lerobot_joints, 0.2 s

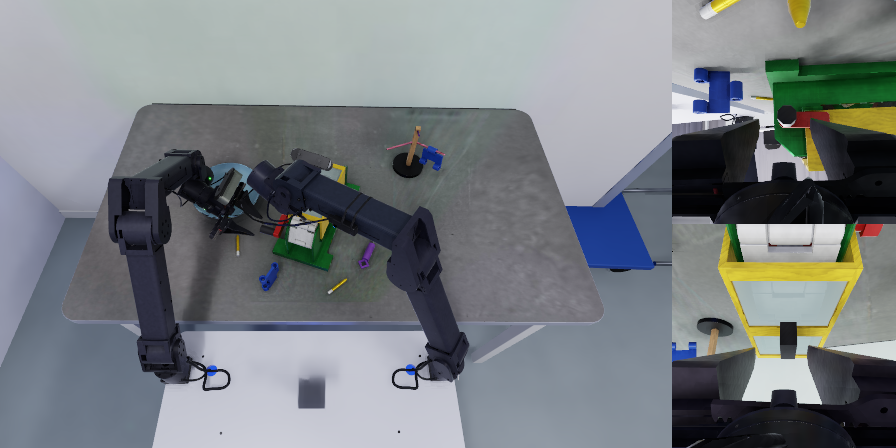R joints 53 125 114 -65 46 66, 379 -4 190, 66 -24 -71, 34 94 -1, 44. L joints -2 125 91 -81 56 125, 338 152 95, -27 -82 -51, 94 -34 5, 46. Camera -166 -34 928, 52 -2 -85, -1 -100 2
{"right_j1.pos": 52.8, "right_j2.pos": 124.8, "right_j3.pos": 113.8, "right_j4.pos": -65.1, "right_j5.pos": 45.8, "right_j6.pos": 66.2, "right_grip.pos": 50, "left_j1.pos": -1.8, "left_j2.pos": 125.2, "left_j3.pos": 91.5, "left_j4.pos": -80.9, "left_j5.pos": 55.5, "left_j6.pos": 124.8, "left_grip.pos": 53}

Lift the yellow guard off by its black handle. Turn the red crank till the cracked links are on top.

{"right_j1.pos": 50.4, "right_j2.pos": 125.8, "right_j3.pos": 113.0, "right_j4.pos": -60.6, "right_j5.pos": 44.9, "right_j6.pos": 62.7, "right_grip.pos": 50, "left_j1.pos": -4.8, "left_j2.pos": 123.1, "left_j3.pos": 87.4, "left_j4.pos": -73.5, "left_j5.pos": 56.8, "left_j6.pos": 119.1, "left_grip.pos": 52}
